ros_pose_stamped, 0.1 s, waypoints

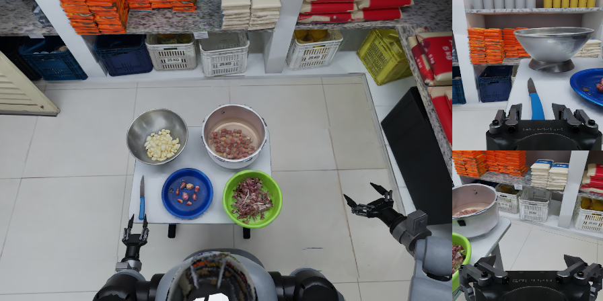R 301 -471 410, 77 30 -57, 36 -93 0, 102. L 266 323 158, 97 -1 -26, -1 -100 0, 47. Camera 57 -15 1344, 38 -2 -92, -2 -100 1
right_pose: {position: {x: 0.3005, y: -0.4706, z: 0.4097}, orientation: {x: -0.870, y: -0.162, z: -0.458, w: 0.085}}
right_gripper: {position: 0.1018}
left_pose: {position: {x: 0.2658, y: 0.3226, z: 0.1576}, orientation: {x: 0.794, y: -0.005, z: 0.608, w: 0.004}}
left_gripper: {position: 0.0474}

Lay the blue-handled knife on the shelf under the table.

left_pose: {position: {x: 0.2657, y: 0.3223, z: 0.1558}, orientation: {x: 0.794, y: -0.008, z: 0.607, w: 0.008}}
left_gripper: {position: 0.0463}
